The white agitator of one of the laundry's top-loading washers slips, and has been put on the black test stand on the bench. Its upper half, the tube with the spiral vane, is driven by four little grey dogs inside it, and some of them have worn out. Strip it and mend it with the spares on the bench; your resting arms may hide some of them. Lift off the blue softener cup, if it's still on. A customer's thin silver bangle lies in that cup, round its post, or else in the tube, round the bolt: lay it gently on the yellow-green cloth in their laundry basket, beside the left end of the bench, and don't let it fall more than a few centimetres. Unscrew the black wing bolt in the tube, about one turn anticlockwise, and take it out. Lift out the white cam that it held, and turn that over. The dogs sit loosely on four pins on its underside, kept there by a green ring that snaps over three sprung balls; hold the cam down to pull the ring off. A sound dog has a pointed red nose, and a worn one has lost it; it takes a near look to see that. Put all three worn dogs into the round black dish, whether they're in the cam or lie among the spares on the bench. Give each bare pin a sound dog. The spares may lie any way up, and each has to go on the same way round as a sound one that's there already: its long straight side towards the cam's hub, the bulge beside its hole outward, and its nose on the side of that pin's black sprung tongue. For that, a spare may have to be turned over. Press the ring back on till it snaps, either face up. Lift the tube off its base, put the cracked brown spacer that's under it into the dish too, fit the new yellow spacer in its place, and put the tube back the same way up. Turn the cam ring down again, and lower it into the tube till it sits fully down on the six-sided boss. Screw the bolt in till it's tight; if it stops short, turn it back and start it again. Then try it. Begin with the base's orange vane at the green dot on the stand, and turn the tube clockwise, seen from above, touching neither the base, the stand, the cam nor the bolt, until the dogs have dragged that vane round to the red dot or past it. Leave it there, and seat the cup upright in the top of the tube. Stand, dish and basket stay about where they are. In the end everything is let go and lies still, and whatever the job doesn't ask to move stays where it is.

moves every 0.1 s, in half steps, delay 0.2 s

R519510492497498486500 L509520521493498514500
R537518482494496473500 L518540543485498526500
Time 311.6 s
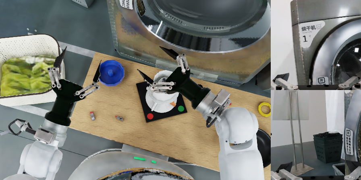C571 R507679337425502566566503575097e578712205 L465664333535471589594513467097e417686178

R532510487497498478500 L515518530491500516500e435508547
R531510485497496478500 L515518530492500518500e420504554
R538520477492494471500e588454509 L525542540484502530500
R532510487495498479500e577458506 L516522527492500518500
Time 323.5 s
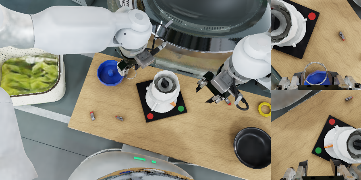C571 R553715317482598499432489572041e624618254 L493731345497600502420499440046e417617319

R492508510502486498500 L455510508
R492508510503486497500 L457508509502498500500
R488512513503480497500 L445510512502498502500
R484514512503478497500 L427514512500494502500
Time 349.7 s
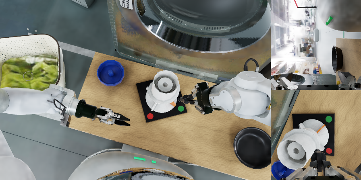C571 R542717315474593526520531407008e621596248 L495745302596499473500600500084e393663298

R518542469499520513500
R516542470497520515500
R520550471500526520500
R520544469497522515500
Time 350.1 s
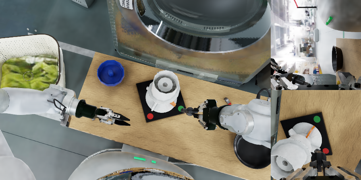C571 R546726308467589531498532405008e629607238 L495745302596499473500600500084e393663298

R518542469497520515500
R519548473498524521500
R520546471495520515500
R525544476497522515500
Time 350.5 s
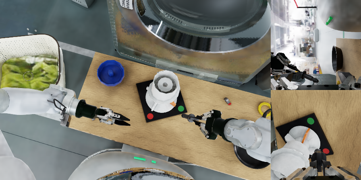C571 R549735303461585536480531407008e634615229 L495745302596499473500600500084e393663298

R523548474498524521500
R525546472495520513500
R525544476495520513500
R523550474496524521500
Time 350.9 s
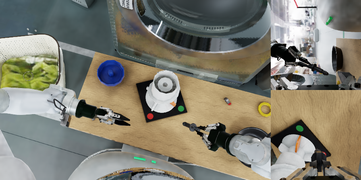C571 R553744297456580541463525411008e636623221 L495745302596499473500600500084e393663298

R527546474495518515500
R529548473495518515500
R525552474496522521500
R527548476495518513500
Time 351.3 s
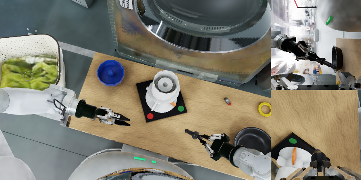C571 R556753292452575545448517416008e637628218 L495745302596499473500600500084e393663298

R526548478495514513500
R520554479496518519500
R522552481496514511500
R516548488497506507500
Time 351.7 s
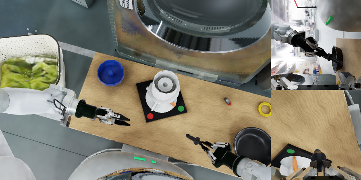C571 R559762287448570549436506423008e637632218 L495745302596499473500600500084e393663298

R511548495500506508500
R513548493499504504500e493536516
R512540497e495532505
R509530504
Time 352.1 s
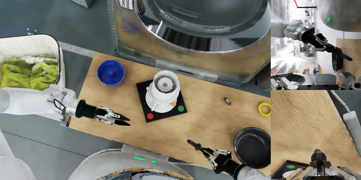C571 R562772283446567551431500428008e635639223 L495745302596499473500600500084e393663298

R508528500
R508524498
R508522498
R506520499e498516492
